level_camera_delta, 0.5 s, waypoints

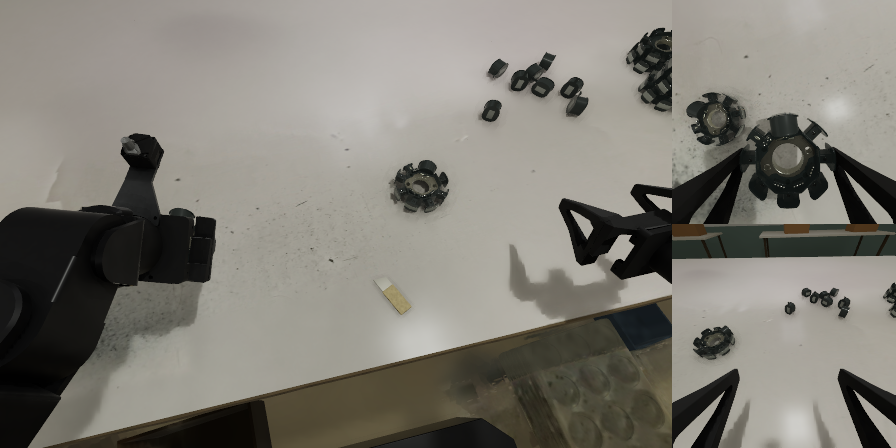R 333 348 225, -20 38 90, 98 0 22, 99. L -194 375 179, -2 89 46, 100 6 -7, 85. Camera 460, 1 88 48, 100 -1 0

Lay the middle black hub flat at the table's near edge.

L567528463495512496485
